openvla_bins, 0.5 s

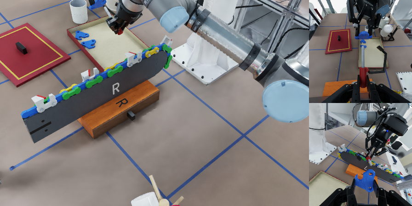R -213 -376 1112, 37 93 2, -53 23 -81, 53. L -127 -262 1052, -36 26 90, 79 -42 44, 20. Camera 904, 7 -66 -75

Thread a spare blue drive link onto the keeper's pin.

130 132 128 128 128 128 38 128 128 128 128 128 128 1
